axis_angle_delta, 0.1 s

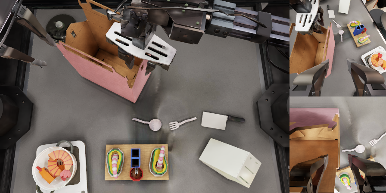R 92 11 199, -10 5 -99, -46 -89 0, 35. L 77 189 324, -20 -55 -81, -94 35 -1, 35. Camera -107 -8 698, 24 1 -97, -1 -100 -1

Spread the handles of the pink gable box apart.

right position: 0.1 -0.1 3.5; rotation: 0.85 -0.46 -0.27 0.7; gripper: 3.6
left position: 2.5 -2.0 0.0; rotation: -0.46 0.31 -0.84 6.0; gripper: 3.6
